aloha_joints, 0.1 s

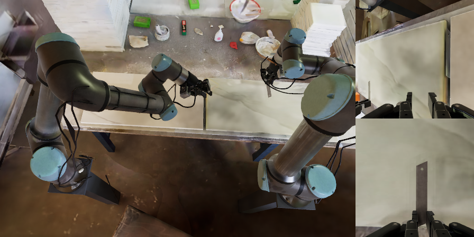R joints 84 -76 113 -127 -90 -7, 524 -418 61, 0 0 -100, -3 100 0, 17. L joints 31 -57 106 -179 -112 -66, 407 -101 93, 0 -70 -71, 0 71 -70, 28. Camera -198 11 1064, 43 2 -90, 6 -100 1
[0.549, -1.001, 1.851, -3.126, -1.951, -1.158, 0.32, 1.474, -1.322, 1.981, -2.224, -1.574, -0.123, 0.19]

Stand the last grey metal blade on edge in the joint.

[0.549, -1.001, 1.851, -3.126, -1.951, -1.158, 0.32, 1.476, -1.330, 1.973, -2.212, -1.574, -0.121, 0.00]
